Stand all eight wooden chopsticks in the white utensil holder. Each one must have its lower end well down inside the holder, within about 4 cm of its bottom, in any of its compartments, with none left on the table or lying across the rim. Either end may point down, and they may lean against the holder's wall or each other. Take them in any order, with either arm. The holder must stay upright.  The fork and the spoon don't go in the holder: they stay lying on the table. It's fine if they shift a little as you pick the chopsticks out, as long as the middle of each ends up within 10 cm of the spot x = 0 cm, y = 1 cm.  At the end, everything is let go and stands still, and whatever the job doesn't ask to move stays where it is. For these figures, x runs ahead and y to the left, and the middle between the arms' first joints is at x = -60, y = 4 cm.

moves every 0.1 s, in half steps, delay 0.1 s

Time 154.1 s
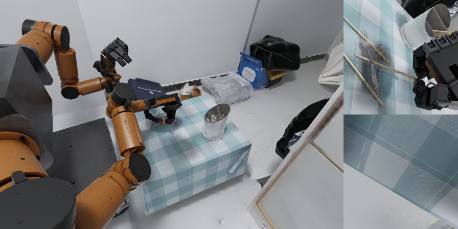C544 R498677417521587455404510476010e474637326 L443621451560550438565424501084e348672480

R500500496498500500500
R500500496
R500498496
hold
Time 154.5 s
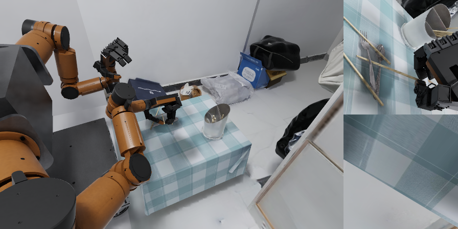C544 R498676416521586454404510476010e474637326 L443621451560550438565424501084e348672480

hold
hold
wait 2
R501494490494500499500
R504490480492500499500
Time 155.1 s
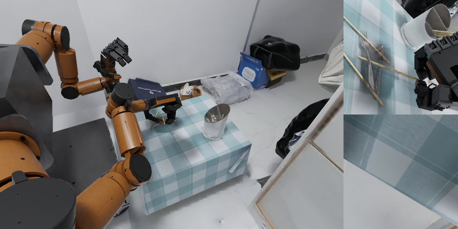C544 R499676414521585451404510475010e474638325 L443621451560550438565424501084e348672480

R504492486e494510497
R502494486496500500500e488514497
R498494484494500499500
R502494486
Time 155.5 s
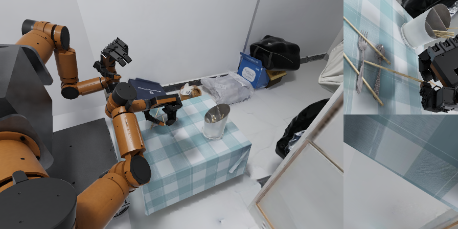C544 R499674411522583449404510475010e474639325 L443621451560550438565424501084e348672480

R503496490496500500500
R501498490
R501498488
R502500486e485526486
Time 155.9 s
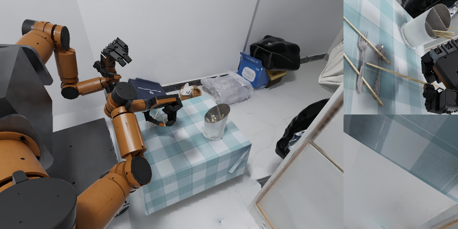C544 R500674408522582447404509475010e474640324 L443621451560550438565424501084e348672480

R501500488e481528488
R497504490
R501500492
R503500492
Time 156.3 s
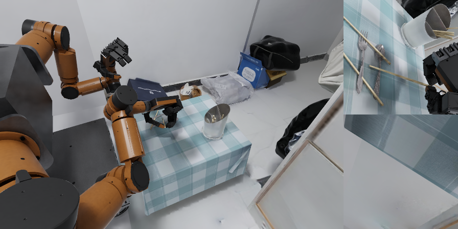C544 R500674406522582447404509475010e473643322 L443621451560550438565424501084e348672480

R501500494
R501492490504500500500e495514489
R502482484508500501500e500520482
R502488486506500503500
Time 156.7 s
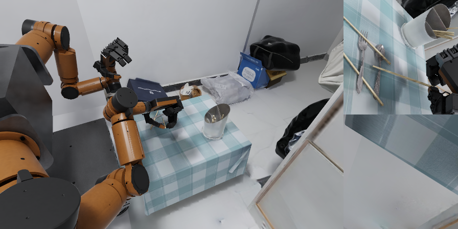C544 R500672404522584450404510475010e473645320 L443621451560550438565424501084e348672480

R503494492
hold
hold
hold
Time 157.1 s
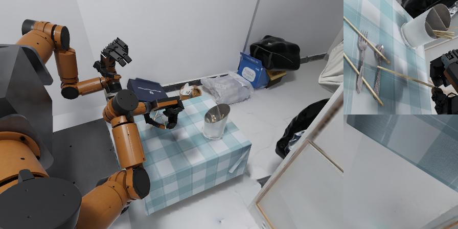C544 R500671403521584450404510475010e474646318 L443621451560550438565424501084e348672480

R504498502502502498500e498500500
R515490510507502495500e500502498
R530478517513500491500e505504492
R546466523519500490500e509506489
R559454527522502484500e512508485
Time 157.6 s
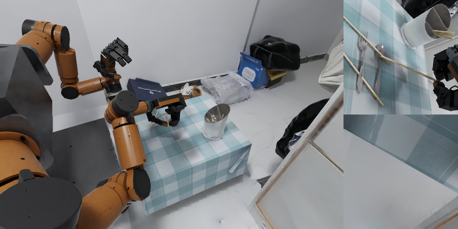C544 R508665408527588461405520478010e475647316 L443621451560550438565424501084e348672480

R571442528526502481500e512508483
R578428527529500477500e515512477
R584414523531498471500e517512474
R583404517530496467500e517514470
